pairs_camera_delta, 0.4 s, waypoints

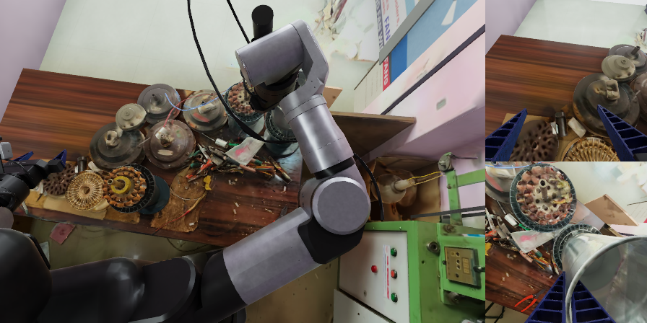R 89 -154 699, 7 4 100, 86 -51 -4, 8. L -604 -28 777, -4 -63 78, 100 -7 0, 103. Camera 949, 0 -25 -97

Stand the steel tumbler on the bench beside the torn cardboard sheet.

R: position x=-51 y=+62 z=-14 rotation rx=+1.0 ry=+5.6 rz=+22.1 grip=-8
